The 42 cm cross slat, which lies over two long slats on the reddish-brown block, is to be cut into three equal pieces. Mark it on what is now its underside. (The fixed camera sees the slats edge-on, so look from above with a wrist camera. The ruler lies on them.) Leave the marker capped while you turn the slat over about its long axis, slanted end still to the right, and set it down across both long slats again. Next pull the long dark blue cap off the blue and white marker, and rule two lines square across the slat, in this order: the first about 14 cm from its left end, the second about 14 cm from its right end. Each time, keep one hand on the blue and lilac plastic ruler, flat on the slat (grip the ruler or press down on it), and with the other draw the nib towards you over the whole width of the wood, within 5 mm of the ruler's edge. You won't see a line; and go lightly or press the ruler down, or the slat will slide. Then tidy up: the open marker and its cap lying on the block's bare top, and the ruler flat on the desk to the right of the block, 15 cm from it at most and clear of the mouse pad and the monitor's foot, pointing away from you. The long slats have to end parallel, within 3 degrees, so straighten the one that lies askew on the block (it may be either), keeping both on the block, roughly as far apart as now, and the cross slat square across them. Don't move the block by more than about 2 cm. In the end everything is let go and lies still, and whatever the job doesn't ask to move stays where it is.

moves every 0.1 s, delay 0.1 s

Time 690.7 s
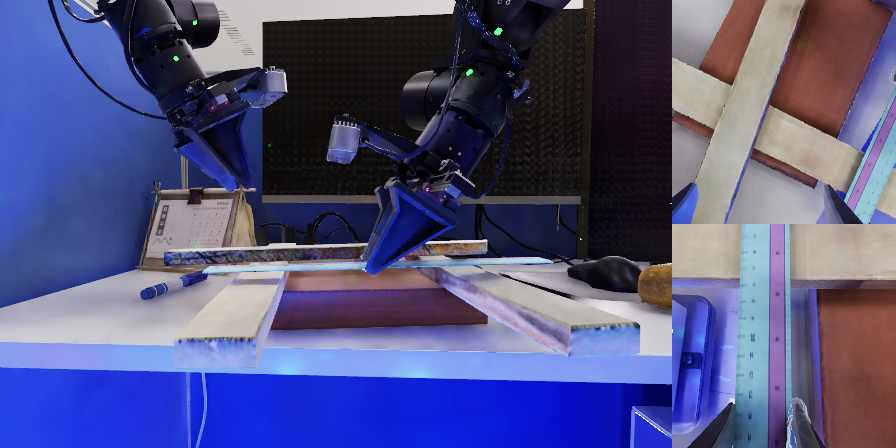C503 R507514337443582498496500600028 L475497360547586521544498410065

R500508500 L524513515500516499500
R500505500 L526512518501517499500
R500505500 L523511514500515499500
R500504500499500499519 L518510509499513500500
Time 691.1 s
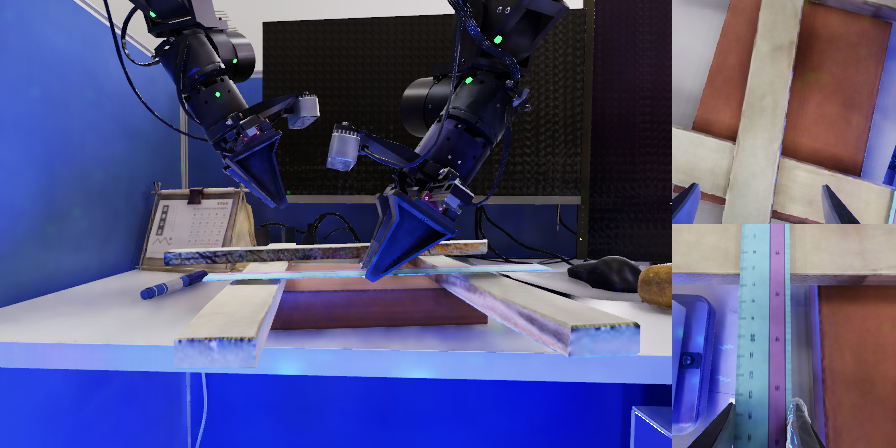C503 R507515337443582498496500600028 L484502368551585513527498404065

R500504500499500499519 L516508508500511500500
R500503500499500499516 L511505503500508499500
L505502498499504499500
R503486500 L502498497
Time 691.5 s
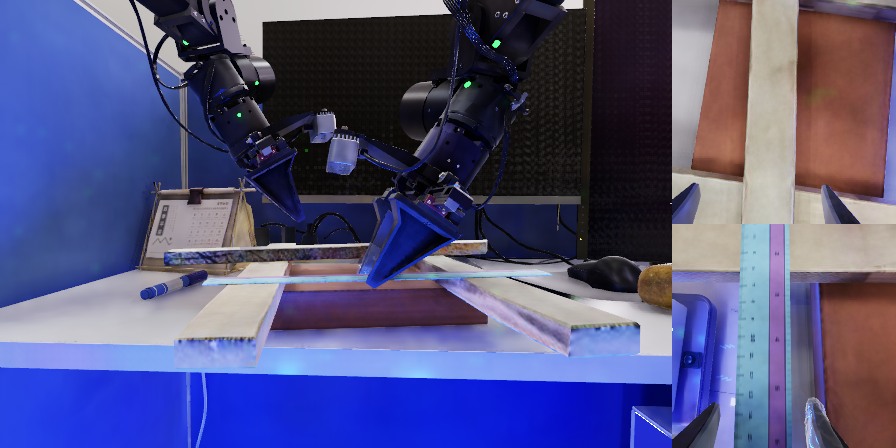C503 R507516337444583497496501600046 L488505370551585508519498402065

R506471500 L502498498
R507470500 L501500498
R513469500505500502500 L501500498
R518469499508500504500 L501500498
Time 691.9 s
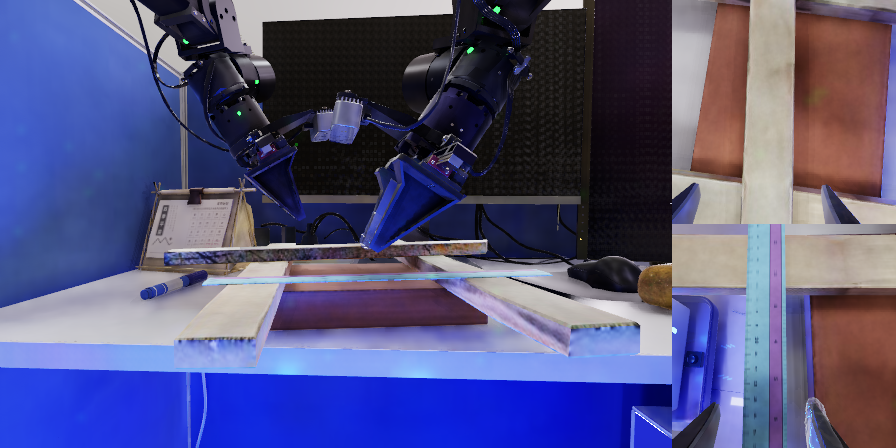C503 R509507337444583498496499600046 L488504370552585508518498402065

R515473500508500505500
R515481499510499507506
R518487498514499508506
R522484501518500510507
